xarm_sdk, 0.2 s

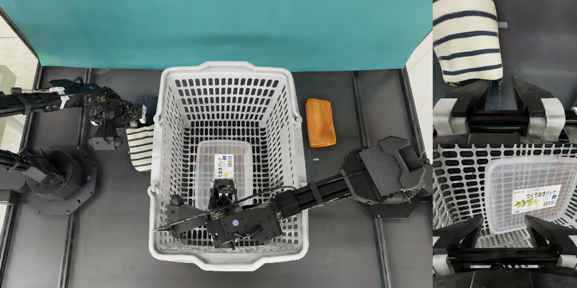R -92 0 140, 37 -3 -93, 93 2 37, 62. L 165 287 42, 3 -13 -99, 1 99 -13, 29. Camera -239 21 953, 35 0 -94, 1 -100 0
right.set_servo_cartesian([-91.8, -0.1, 140.2, 158.4, 1.8, 90.4])
right.set_gripper_position(833)
left.set_servo_cartesian([165.2, 287.5, 41.8, -172.8, 1.9, 179.7])
left.set_gripper_position(393)

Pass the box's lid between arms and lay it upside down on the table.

right.set_servo_cartesian([-89.8, 0.1, 120.8, 157.4, 0.6, 90.3])
right.set_gripper_position(850)
left.set_servo_cartesian([159.3, 293.8, 62.5, -173.8, 0.1, 180.6])
left.set_gripper_position(405)
